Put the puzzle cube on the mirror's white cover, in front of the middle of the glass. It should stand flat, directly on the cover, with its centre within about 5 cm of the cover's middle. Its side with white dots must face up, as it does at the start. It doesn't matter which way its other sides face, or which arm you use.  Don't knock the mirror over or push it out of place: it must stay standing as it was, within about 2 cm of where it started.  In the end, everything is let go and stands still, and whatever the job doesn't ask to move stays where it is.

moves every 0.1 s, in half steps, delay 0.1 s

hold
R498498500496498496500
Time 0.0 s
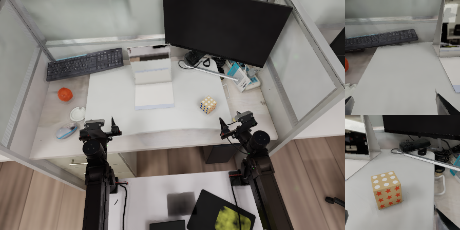C560 R561698363459512590591509540088 L421696356485510598599501515088

R496496500490496490500
R494490500485494487500
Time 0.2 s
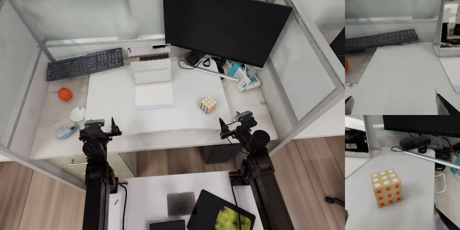C560 R561698363459517590591509540088 L421696356485510598599501515088

R492488502483492483500
R488490507479490479500
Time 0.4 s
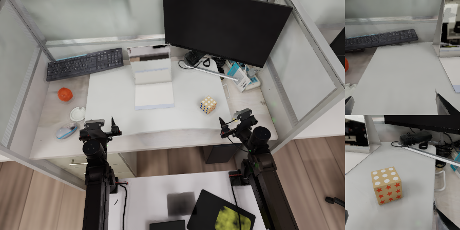C560 R561697363458524588591507542088 L421696356485510598599501515088

R486490511475488477500
R487492515473486475500
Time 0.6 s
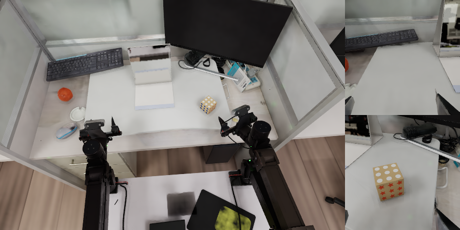C560 R559696364456534583589504545088 L421696356485510598599501515088

R485498519473484475500
R483502523473482475500
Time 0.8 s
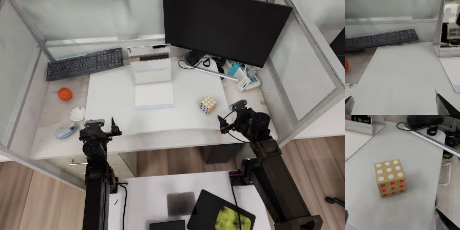C560 R558695366456546577587502549088 L421696356485510598599501515088

R481504527473480475500
R481508529473480477500
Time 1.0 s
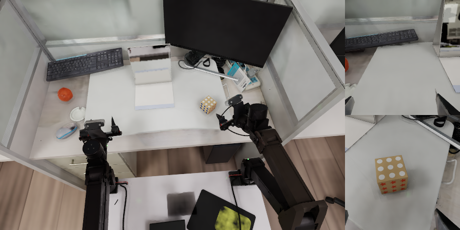C560 R556696369456556570584500554088 L421696356485510598599501515088

R481512527475480479500
R481514525477480481500
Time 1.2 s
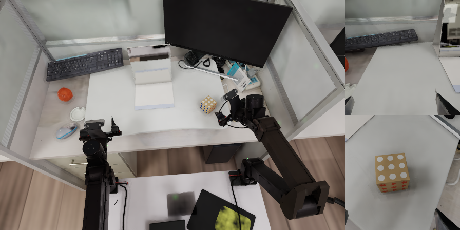C560 R555697373456566561581500559088 L421696356485510598599501515088

R483514523479480485500
R485514519481484487500
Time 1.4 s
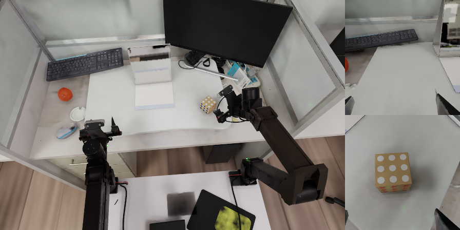C560 R553699376456572553578500563088 L421696356485510598599501515088

R487512513488486491500
R492506506492492494500
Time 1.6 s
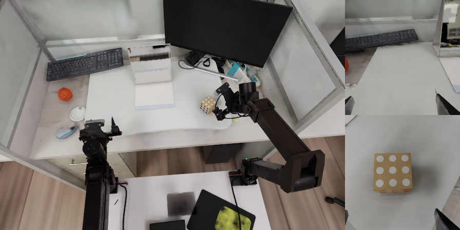C560 R552700377456576548575501566088 L421696356485510598599501515088

hold
R498498498
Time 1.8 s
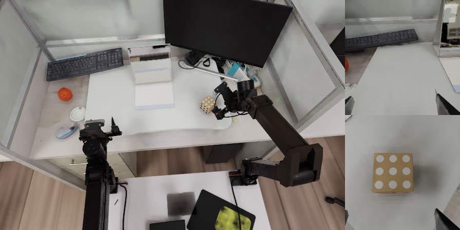C560 R552700378457578546574502567088 L421696356485510598599501515088

R498498496
R498496498
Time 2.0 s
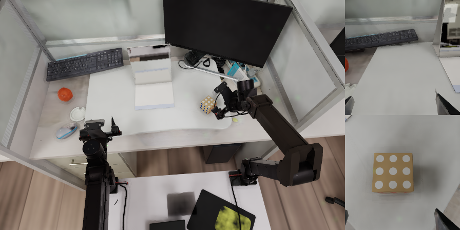C560 R552700378457578546574502567088 L421696356485510598599501515088

R498498498
hold
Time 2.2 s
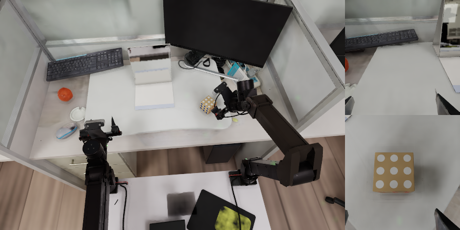C560 R552700377457578546574502567088 L421696356485510598599501515088

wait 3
R485516515500498500500
R471534527500496500500
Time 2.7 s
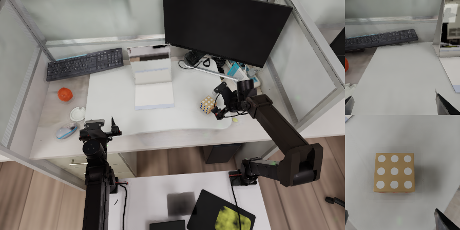C560 R551701378456578545573502568088 L421696356485510598599501515088

R466550540
R468554542
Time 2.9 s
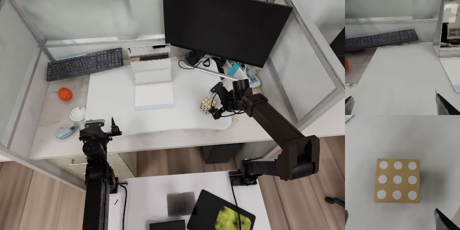C560 R547706381455578544571502570088 L421696356485510598599501515088

R479538531
R483528527
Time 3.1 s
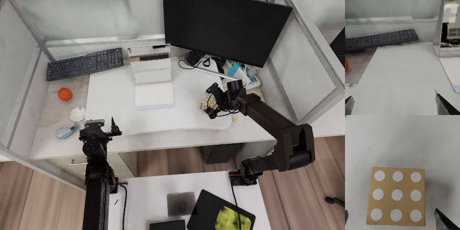C560 R545710384455578543571502570088 L421696356485510598599501515088

R483530525
R487530521502502500484
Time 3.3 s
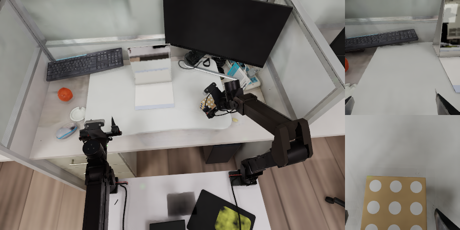C560 R543713386455578544571502570088 L421696356485510598599501515088

R491522516502504500484
R495512512502504500460
